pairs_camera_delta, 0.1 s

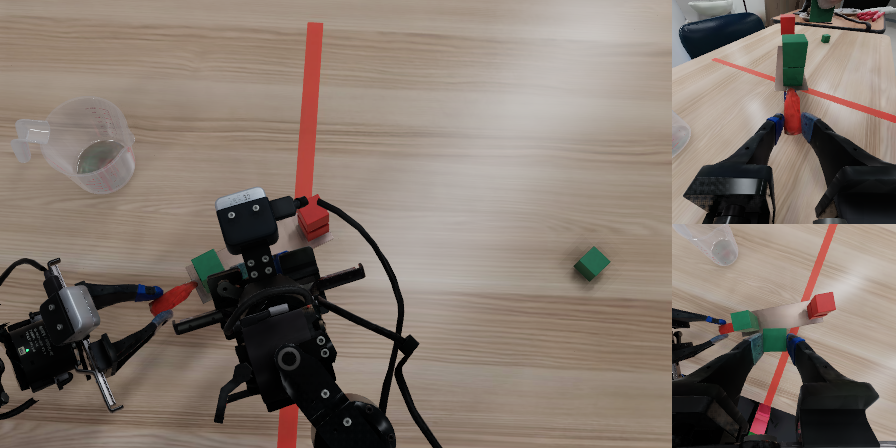R -71 41 788, -18 -27 95, 95 -29 10, 24. L -179 82 861, 85 -33 41, 45 85 -26, 19. Camera 908, 0 -32 -95

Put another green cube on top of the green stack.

R: position x=-17 y=-3 z=-8 rotation rx=+0.5 ry=-1.3 rz=-3.9 grip=-24 | L: position x=+0 y=+0 z=+0 rotation rx=+0.0 ry=-0.1 rz=+0.0 grip=-19
